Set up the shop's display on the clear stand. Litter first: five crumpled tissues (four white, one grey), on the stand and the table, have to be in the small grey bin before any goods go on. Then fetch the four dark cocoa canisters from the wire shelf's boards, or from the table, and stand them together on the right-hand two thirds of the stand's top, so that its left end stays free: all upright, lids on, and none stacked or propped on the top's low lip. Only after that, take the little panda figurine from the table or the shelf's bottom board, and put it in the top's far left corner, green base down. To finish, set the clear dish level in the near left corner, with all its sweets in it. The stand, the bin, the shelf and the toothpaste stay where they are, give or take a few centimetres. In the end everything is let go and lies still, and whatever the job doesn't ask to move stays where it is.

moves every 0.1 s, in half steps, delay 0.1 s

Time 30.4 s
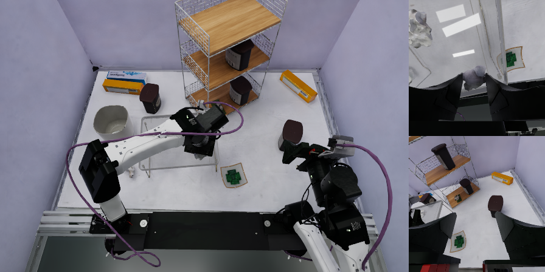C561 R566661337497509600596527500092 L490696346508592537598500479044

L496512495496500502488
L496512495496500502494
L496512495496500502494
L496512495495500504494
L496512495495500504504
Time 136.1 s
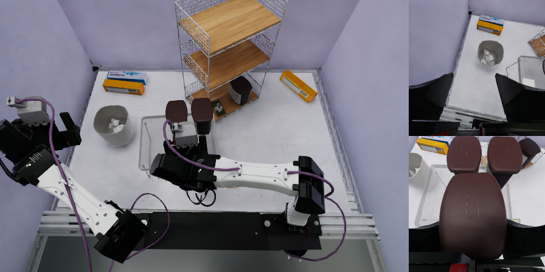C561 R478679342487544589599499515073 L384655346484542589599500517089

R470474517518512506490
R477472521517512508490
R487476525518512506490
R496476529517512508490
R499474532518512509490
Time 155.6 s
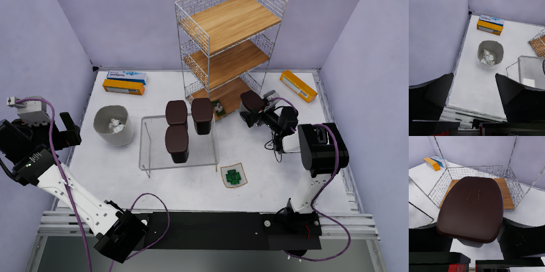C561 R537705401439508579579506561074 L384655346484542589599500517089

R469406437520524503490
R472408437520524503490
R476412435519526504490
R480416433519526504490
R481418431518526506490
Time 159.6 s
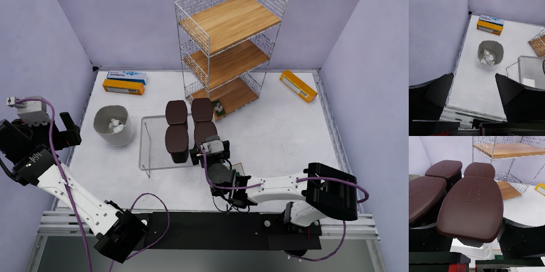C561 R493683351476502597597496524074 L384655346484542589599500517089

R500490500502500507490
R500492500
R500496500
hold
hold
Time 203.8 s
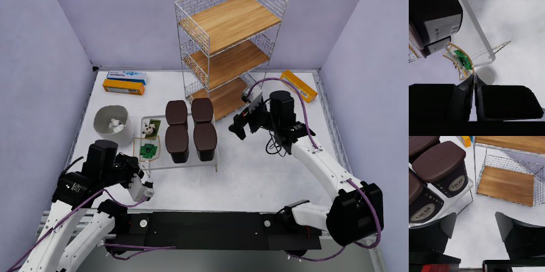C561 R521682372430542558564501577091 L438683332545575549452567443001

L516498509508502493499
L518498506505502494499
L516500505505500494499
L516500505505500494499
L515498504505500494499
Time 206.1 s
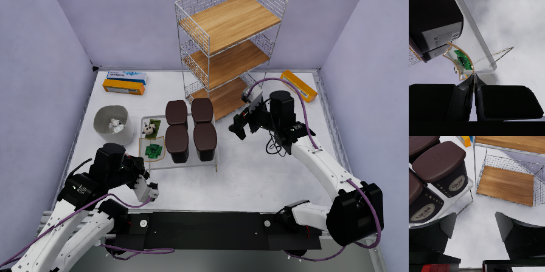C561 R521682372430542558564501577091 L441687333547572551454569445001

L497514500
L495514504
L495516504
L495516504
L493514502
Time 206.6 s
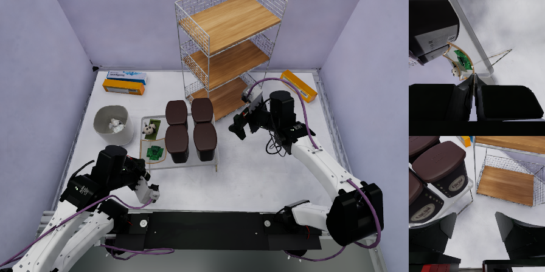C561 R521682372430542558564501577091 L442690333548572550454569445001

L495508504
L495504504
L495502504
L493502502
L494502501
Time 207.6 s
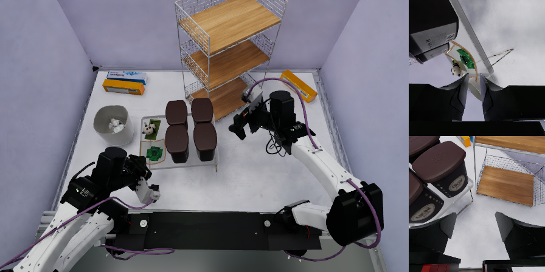C561 R521682372430542558564501577091 L442690333547570553455571446023

L498508496
L498508496
L498508496
L498508496
L498506496
L498506496
L498504496
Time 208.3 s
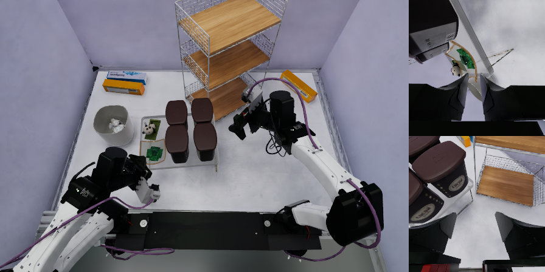C561 R521682372430542558564501577091 L441691333547571553455571445024

L500504497
hold
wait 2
L498490496
L496478495
L490460490
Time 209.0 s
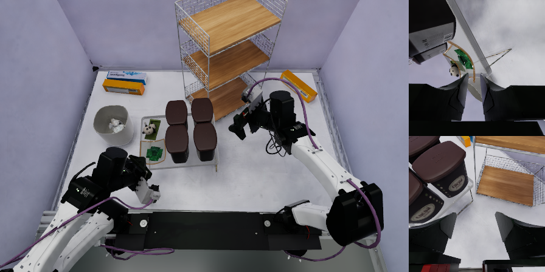C561 R521682372430542558564501577091 L441692333546572552454569444024

L490440487
L486420482
L485414476504506498500
L489398477503508500540
L496386482502510501540
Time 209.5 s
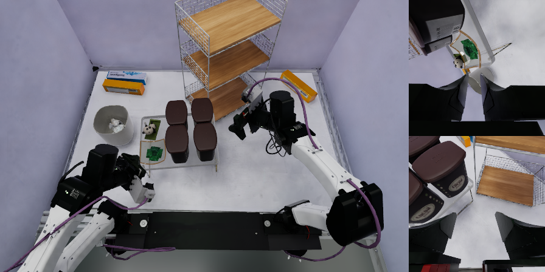C561 R521682372430542558564501577091 L437682331545572553457570442029

L506392485500512500540
L510406487500512500529
L505446486499510502524
L504470485500508500513
L504484488502508501500
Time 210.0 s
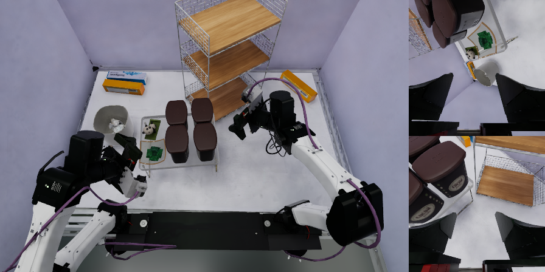C561 R521682372430542558564501577091 L437666330546572552456569442090

L503486492503506500500
L504482495506506499500
L504480498508506499500
L506482499507506498500
L506486499506504499500
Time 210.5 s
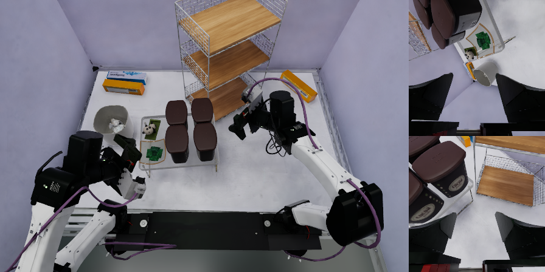C561 R521682372430542558564501577091 L437665329546573550455568443090

L503492500
L501496498
hold
hold
hold
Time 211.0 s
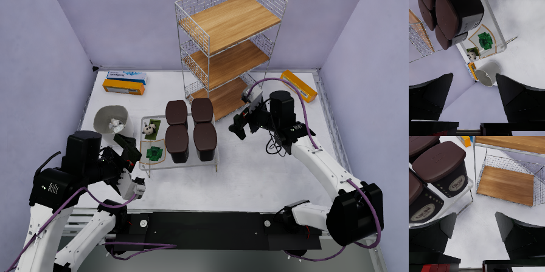C561 R521682372430542558564501577091 L438664329547572551454569444090

hold
L496500502
L496500502
hold
hold
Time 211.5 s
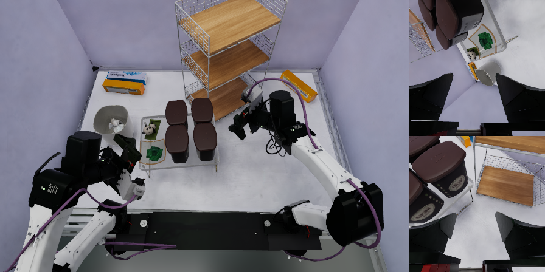C561 R521682372430542558564501577091 L437664328547572551454569445090

hold
hold
hold
hold
hold
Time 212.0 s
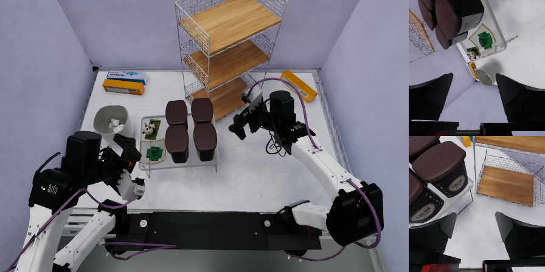C561 R521682372430542558564501577091 L437664328547572551454569445090

hold
hold
hold
hold
hold
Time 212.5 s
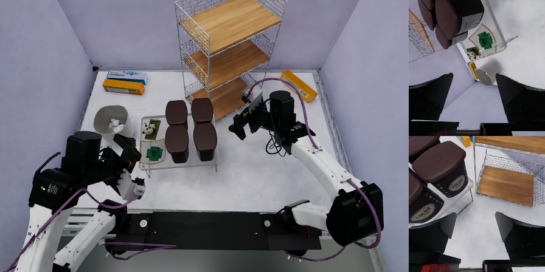C561 R521682372430542558564501577091 L437664328547572551454569445090

hold
hold
hold
hold
hold
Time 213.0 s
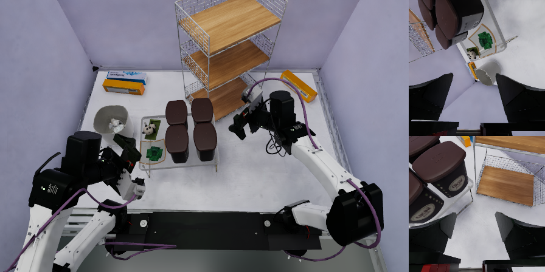C561 R521682372430542558564501577091 L437664328547572551454569445090

done
